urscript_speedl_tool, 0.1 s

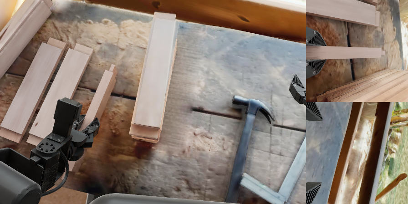R 425 764 263, -4 57 82, 100 -3 6, 108. L -172 823 141, 19 83 52, 94 0 -34, 24. Camera 922, 0 97 23, 100 0 0

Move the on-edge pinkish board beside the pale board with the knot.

speedl(in_tool([0.000, 0.000, 0.000, 0.00, 0.00, 0.00]), a=5) # right
rq_move(0) # right
speedl(in_tool([-0.120, -0.085, -0.080, 0.13, -0.03, -0.22]), a=5) # left
rq_move(255) # left
